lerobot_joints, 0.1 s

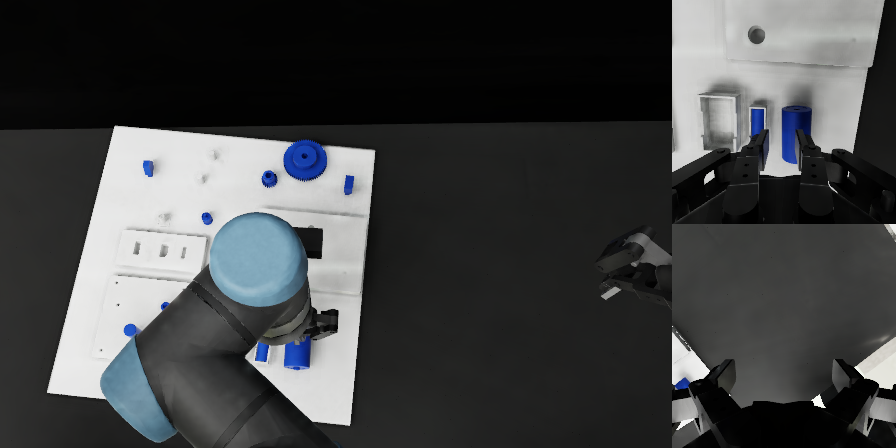R joints -203 -116 115 -90 -91 17, 337 -254 309, 1 -2 -100, -65 -76 1, 85. L joints -223 -87 132 -134 -90 -39, 382 80 68, -1 0 -100, -7 -100 0, 25. Camera 224 19 848, 36 -1 -93, -2 -100 0
{"right_j1.pos": -203.4, "right_j2.pos": -115.9, "right_j3.pos": 115.0, "right_j4.pos": -90.2, "right_j5.pos": -91.0, "right_j6.pos": 17.4, "right_grip.pos": 100, "left_j1.pos": -222.7, "left_j2.pos": -87.3, "left_j3.pos": 131.7, "left_j4.pos": -133.6, "left_j5.pos": -90.4, "left_j6.pos": -38.7, "left_grip.pos": 29}

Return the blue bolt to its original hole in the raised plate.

{"right_j1.pos": -203.4, "right_j2.pos": -115.9, "right_j3.pos": 115.0, "right_j4.pos": -90.2, "right_j5.pos": -91.0, "right_j6.pos": 17.4, "right_grip.pos": 100, "left_j1.pos": -210.3, "left_j2.pos": -86.6, "left_j3.pos": 132.0, "left_j4.pos": -135.3, "left_j5.pos": -90.3, "left_j6.pos": -24.8, "left_grip.pos": 30}
